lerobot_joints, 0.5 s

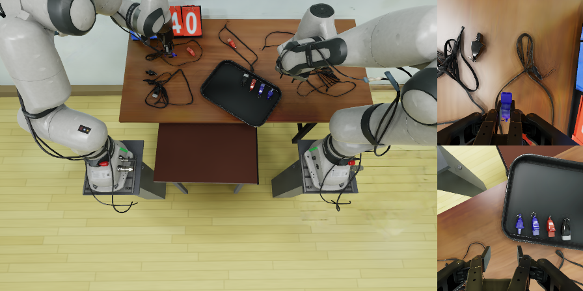R joints 0 -19 32 -164 18 146 -140, 313 -294 150, 1 1 -100, 42 91 1, 49. L joints -19 24 -6 -126 4 150 -124, 503 232 59, -1 0 -100, 99 10 -1, 17. Camera -275 14 1048, 30 -1 -95, -1 -100 1
{"right_j1.pos": -0.1, "right_j2.pos": -19.4, "right_j3.pos": 32.2, "right_j4.pos": -163.6, "right_j5.pos": 18.4, "right_j6.pos": 146.0, "right_j7.pos": -140.2, "right_grip.pos": 54, "left_j1.pos": -18.7, "left_j2.pos": 24.4, "left_j3.pos": -5.6, "left_j4.pos": -126.0, "left_j5.pos": 4.4, "left_j6.pos": 150.0, "left_j7.pos": -123.8, "left_grip.pos": 19}

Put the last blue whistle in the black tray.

{"right_j1.pos": -0.1, "right_j2.pos": -19.4, "right_j3.pos": 32.2, "right_j4.pos": -163.6, "right_j5.pos": 18.4, "right_j6.pos": 146.0, "right_j7.pos": -140.2, "right_grip.pos": 54, "left_j1.pos": -18.8, "left_j2.pos": 24.6, "left_j3.pos": -6.9, "left_j4.pos": -125.5, "left_j5.pos": 5.0, "left_j6.pos": 149.7, "left_j7.pos": -119.8, "left_grip.pos": 0}
